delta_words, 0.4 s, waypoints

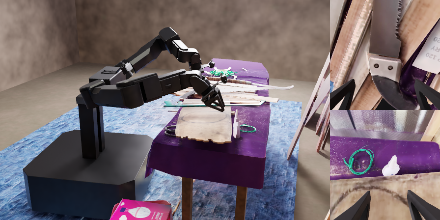R 244 533 1494, 69 71 -14, -20 0 -98, 50. L 191 573 2017, 21 96 18, 15 16 -98, 83. Base. Camera 661, 0 34 94, 100 0 0

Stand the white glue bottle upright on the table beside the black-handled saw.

R down 4 near 4 tipaway 0 close 1 L right 0 close 1
